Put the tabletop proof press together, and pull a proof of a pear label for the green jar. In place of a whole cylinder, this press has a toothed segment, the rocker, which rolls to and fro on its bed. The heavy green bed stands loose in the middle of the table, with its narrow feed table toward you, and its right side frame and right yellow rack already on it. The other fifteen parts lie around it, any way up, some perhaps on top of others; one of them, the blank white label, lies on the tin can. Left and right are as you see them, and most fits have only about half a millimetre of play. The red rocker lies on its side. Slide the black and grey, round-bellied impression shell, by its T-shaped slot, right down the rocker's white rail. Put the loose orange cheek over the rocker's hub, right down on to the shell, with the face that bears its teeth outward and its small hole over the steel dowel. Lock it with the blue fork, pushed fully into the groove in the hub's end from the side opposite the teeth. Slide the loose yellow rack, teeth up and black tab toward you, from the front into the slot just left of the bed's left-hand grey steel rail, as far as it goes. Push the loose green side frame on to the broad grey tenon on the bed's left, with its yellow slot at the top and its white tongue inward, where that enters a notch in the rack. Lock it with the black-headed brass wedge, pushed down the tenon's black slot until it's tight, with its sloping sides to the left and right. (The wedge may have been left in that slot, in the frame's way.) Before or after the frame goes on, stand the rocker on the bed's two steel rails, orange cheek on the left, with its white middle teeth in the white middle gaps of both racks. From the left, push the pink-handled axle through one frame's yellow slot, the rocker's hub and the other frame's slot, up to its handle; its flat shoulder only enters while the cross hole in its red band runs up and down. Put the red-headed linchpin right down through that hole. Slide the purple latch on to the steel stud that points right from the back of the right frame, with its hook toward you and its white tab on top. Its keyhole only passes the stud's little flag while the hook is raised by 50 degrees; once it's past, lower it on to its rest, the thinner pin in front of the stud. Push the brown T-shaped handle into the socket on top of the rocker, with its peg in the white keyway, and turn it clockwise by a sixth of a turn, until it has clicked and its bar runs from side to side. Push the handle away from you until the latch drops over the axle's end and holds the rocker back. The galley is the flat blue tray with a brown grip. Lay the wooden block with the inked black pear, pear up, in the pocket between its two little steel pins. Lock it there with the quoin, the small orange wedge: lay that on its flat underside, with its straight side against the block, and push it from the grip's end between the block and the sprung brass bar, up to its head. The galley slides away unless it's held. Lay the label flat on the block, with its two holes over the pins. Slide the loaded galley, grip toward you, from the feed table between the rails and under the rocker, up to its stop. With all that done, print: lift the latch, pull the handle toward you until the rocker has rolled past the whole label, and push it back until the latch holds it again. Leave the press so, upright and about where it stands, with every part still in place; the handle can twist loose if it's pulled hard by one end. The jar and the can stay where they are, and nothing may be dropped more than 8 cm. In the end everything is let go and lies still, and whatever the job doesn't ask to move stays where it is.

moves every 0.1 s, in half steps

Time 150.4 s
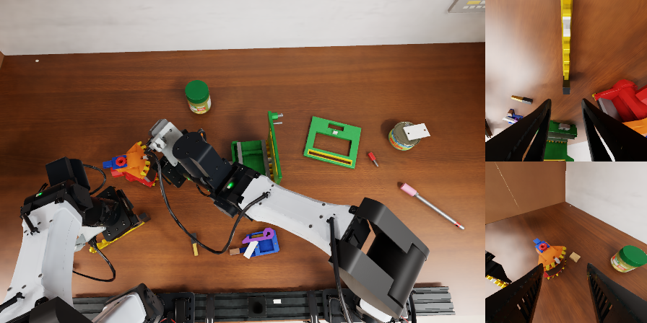C569 R454655317427542554560501580061 L435681285522597513445501583042

hold
hold
L504514503
L506528504
L507528501
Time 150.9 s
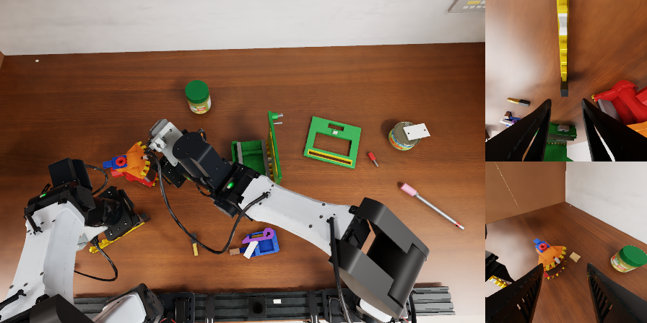C569 R454655317427542554560501580061 L435684286521597514445500583042

L507528497
L507526501
L507526501
L506522499
